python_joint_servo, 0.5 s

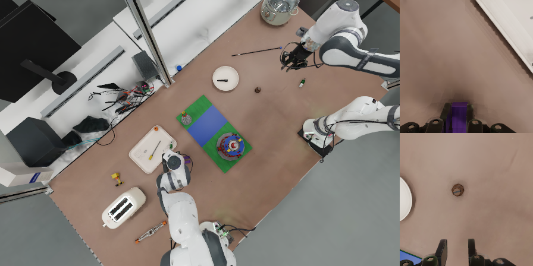R joints 9 -22 -5 -130 7 110 69, 439 -460 348, -1 15 -99, -91 -41 -5, 25. L joints -27 21 4 -134 3 157 -81, 480 340 17, 3 5 -100, 83 -56 -1, 17. Camera 409 205 1181, 10 -9 -99, -68 -74 0
right.servo_j([0.154, -0.383, -0.091, -2.272, 0.122, 1.914, 1.211])
right.gripper.move(0.025)
left.servo_j([-0.478, 0.362, 0.074, -2.342, 0.053, 2.733, -1.416])
left.gripper.move(0.017)

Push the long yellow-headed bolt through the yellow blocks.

left.servo_j([-0.480, 0.354, 0.074, -2.343, 0.054, 2.726, -1.418])
left.gripper.move(0.052)
